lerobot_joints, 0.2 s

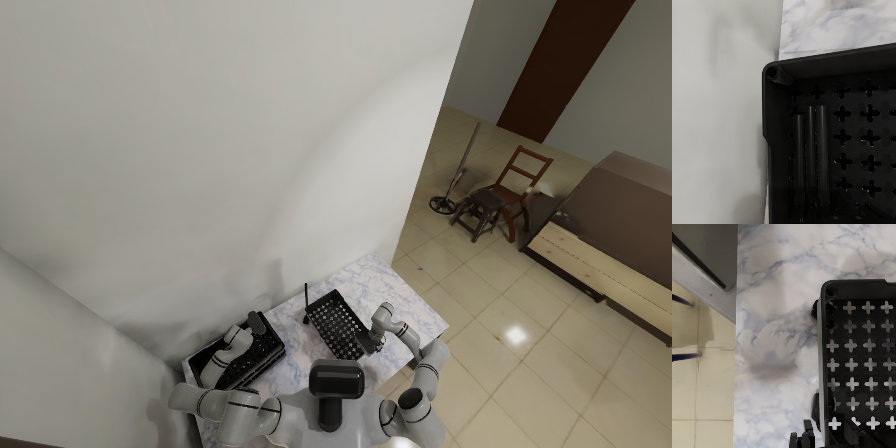R joints 46 93 -110 -94 -122 -107 104, 306 -188 132, 0 0 -100, 80 60 0, 37. L joints -10 -83 94 117 145 102 -159, 306 407 154, 29 26 -92, -69 -61 -39, 24. Camera -114 7 1340, 70 -1 -71, 1 -100 3
{"right_j1.pos": 46.0, "right_j2.pos": 93.2, "right_j3.pos": -109.7, "right_j4.pos": -93.6, "right_j5.pos": -122.1, "right_j6.pos": -106.6, "right_j7.pos": 104.0, "right_grip.pos": 57, "left_j1.pos": -10.5, "left_j2.pos": -82.8, "left_j3.pos": 93.9, "left_j4.pos": 116.8, "left_j5.pos": 144.8, "left_j6.pos": 102.3, "left_j7.pos": -158.5, "left_grip.pos": 38}

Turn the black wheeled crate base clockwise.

{"right_j1.pos": 46.3, "right_j2.pos": 93.3, "right_j3.pos": -109.9, "right_j4.pos": -93.5, "right_j5.pos": -122.1, "right_j6.pos": -106.7, "right_j7.pos": 103.9, "right_grip.pos": 57, "left_j1.pos": -10.5, "left_j2.pos": -82.8, "left_j3.pos": 93.9, "left_j4.pos": 116.8, "left_j5.pos": 144.9, "left_j6.pos": 102.0, "left_j7.pos": -158.4, "left_grip.pos": 36}
